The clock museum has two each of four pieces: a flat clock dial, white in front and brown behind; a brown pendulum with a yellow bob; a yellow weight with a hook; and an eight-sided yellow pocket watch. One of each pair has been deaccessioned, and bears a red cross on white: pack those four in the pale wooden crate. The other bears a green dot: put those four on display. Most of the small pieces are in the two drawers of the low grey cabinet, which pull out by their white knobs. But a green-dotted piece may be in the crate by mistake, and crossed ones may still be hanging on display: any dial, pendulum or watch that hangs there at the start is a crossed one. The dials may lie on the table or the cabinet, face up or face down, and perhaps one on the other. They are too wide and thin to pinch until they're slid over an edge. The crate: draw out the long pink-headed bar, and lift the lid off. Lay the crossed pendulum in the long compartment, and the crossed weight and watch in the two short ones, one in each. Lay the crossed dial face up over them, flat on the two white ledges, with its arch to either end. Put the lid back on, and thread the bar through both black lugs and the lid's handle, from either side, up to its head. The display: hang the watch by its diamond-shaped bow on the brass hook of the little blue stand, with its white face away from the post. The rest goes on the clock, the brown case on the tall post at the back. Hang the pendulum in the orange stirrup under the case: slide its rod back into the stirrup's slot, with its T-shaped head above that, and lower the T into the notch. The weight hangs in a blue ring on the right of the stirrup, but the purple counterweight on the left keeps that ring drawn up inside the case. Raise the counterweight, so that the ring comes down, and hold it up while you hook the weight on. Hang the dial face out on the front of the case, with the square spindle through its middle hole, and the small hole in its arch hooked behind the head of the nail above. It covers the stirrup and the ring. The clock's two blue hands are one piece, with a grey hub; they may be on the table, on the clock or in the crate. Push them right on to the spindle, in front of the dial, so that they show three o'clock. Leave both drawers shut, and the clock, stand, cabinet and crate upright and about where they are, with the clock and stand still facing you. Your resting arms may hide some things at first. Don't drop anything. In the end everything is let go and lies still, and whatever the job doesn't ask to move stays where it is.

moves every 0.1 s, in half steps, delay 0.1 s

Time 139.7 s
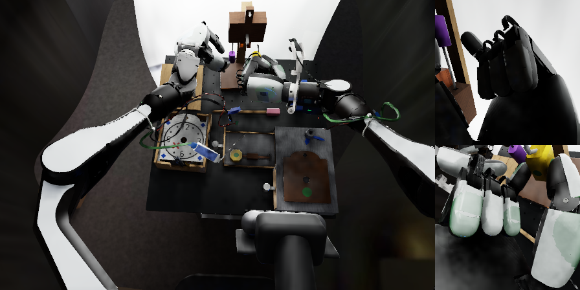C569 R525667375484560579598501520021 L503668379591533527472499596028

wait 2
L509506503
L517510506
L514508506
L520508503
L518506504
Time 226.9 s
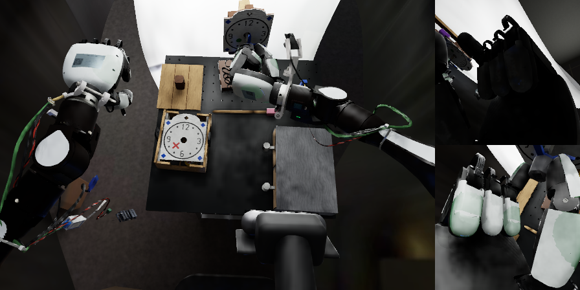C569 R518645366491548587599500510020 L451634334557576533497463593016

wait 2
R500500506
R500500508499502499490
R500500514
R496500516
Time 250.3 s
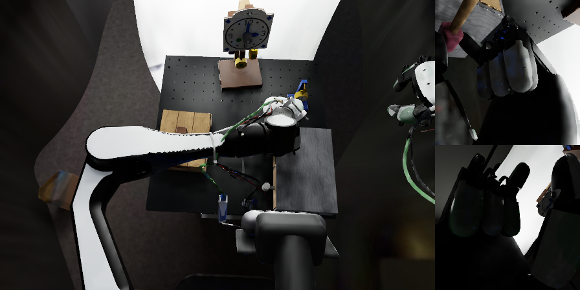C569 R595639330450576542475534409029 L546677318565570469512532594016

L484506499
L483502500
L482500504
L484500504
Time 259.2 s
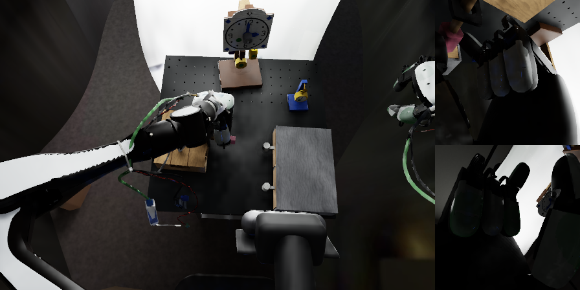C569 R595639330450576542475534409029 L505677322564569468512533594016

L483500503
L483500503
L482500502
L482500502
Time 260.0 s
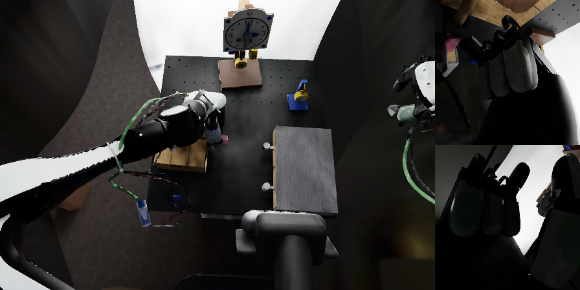C569 R595639330450576542475534409029 L499678322564570468512533594016

L487500501
L489500503
L493500501
L496500501
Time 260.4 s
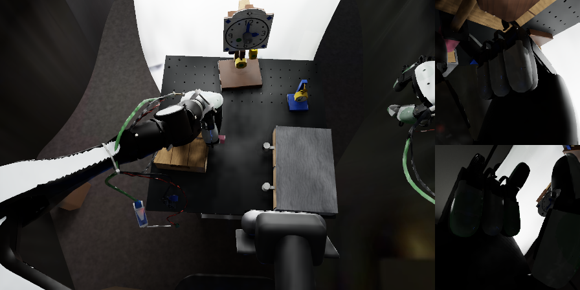C569 R595639330450576542475534409029 L498678322564569467512533594016

hold
hold
L497500500500500500519
L497500500500500500519
L497500500500500500516
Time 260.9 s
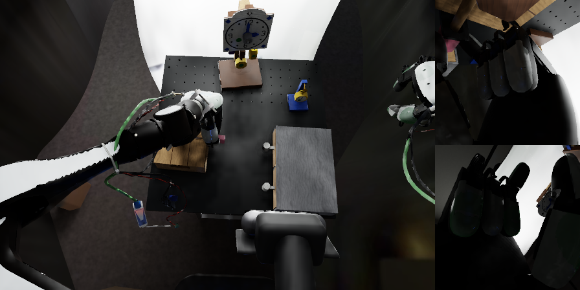C569 R595639330450576542475534409029 L498677322564569467513533594018

L500500500500500500510
L500500500500500500507
L500500500500500500506
L500500500500500500505
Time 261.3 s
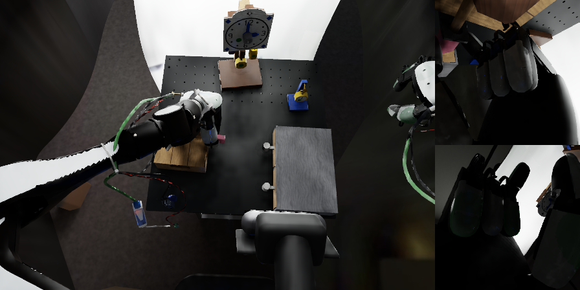C569 R595639330450576542475534409029 L497678322564569467512533594025

L501500499500502500505
L499482501
L497464503
L482438513510496499500
L468424516517494500500
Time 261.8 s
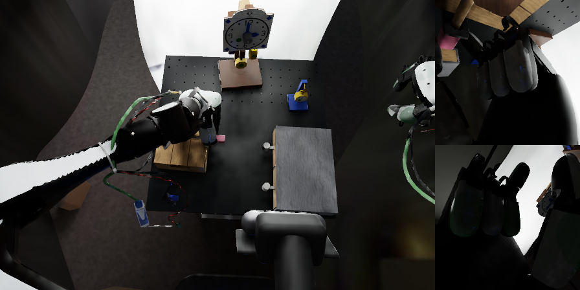C569 R595639330450576542475534409029 L496674322563570466513533593026

L434418519530492501500
L411416525540490503500
L393416523542486503500
L388416522544484501500
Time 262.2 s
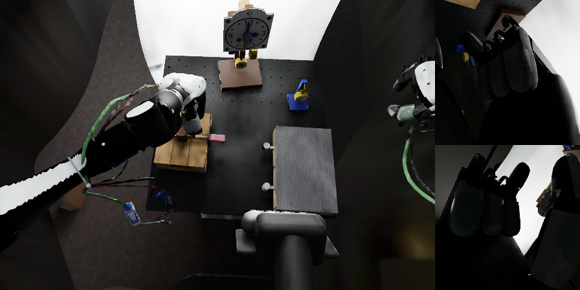C569 R595639330450576542475534409029 L485660326561577483510514599026

L387418521545486503500
L387420518544486501500
L388422516542486500500
L388424516542486503500
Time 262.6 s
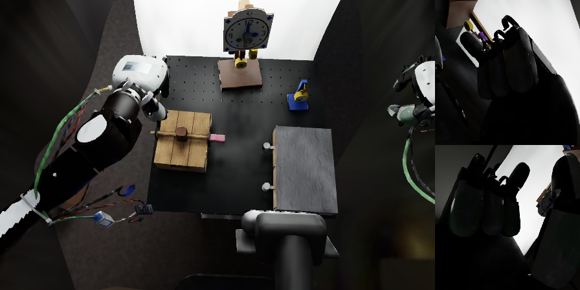C569 R595639330450576542475534409029 L466645331559580512503483599026

L410442512533488501500
L434460505523490500500
L465480502510494499500
L484494499
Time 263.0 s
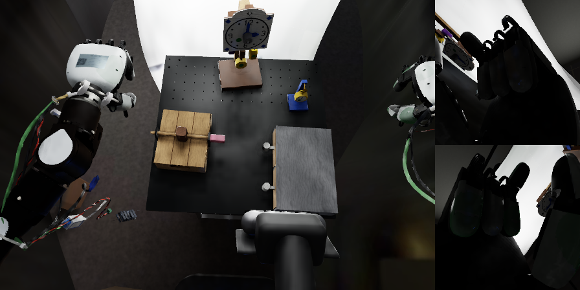C569 R595639330450576542475534409029 L451635334557576532497464593026

hold
hold
hold
L503496500
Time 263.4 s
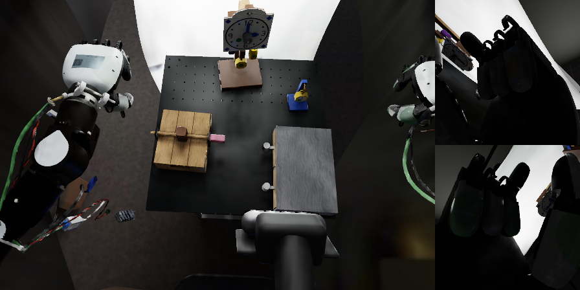C569 R595639330450576542475534409029 L451634334557576532497463593026

hold
hold
hold
hold
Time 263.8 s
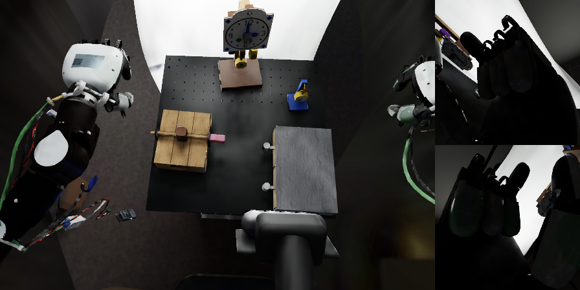C569 R595639330450576542475534409029 L451634334557575532497463593026

hold
hold
hold
hold
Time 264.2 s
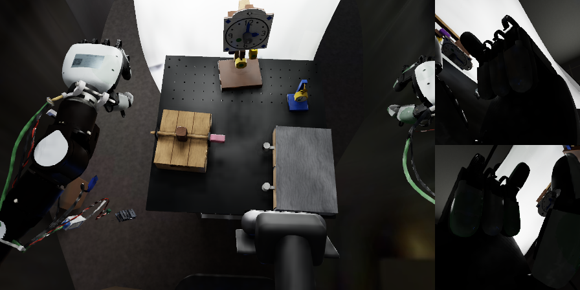C569 R595639330450576542475534409029 L451634334557575532497463593026

hold
hold
hold
hold
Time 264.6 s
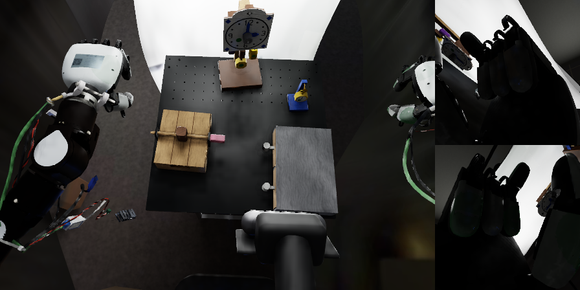C569 R595639330450576542475534409029 L451634334557575532497463593026

hold
hold
hold
hold
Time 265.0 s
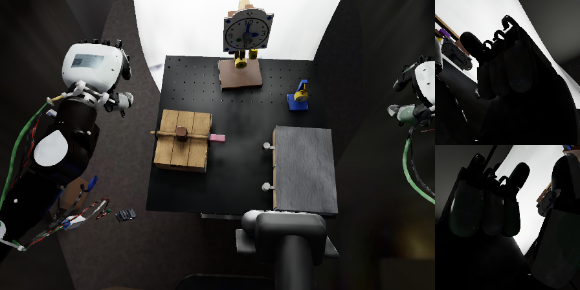C569 R595639330450576542475534409029 L451634334557575532497463593026

done
